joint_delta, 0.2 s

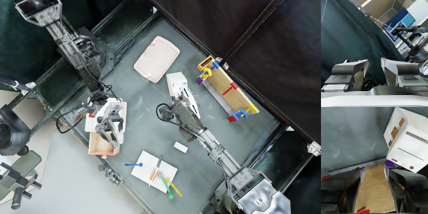R joints -10 23 -7 -28 70 -68, 175 -14 127, 47 -1 -88, 32 93 16, 34. L joints -17 -8 53 4 -63 43, -140 57 319, -35 -88 31, -73 5 -68, 24. Camera -29 -15 885, 11 10 -99, 69 -72 0

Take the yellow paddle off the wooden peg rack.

R483529440458518435499 L500500500500500500501
